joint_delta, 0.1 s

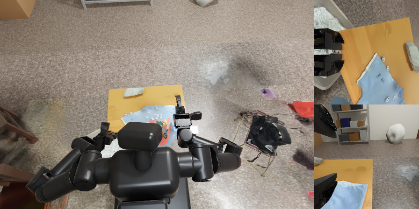R joints -16 -49 56 -129 -125 -64 -28, 499 -212 153, 88 0 -48, -48 0 -88, 82. L joints 19 58 -14 -127 62 38 24, 346 245 15, 57 -20 -80, -32 -95 1, 10. Camera -148 -49 1318, 48 -2 -88, -6 -100 -1

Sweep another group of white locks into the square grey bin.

L552559513487468460442499
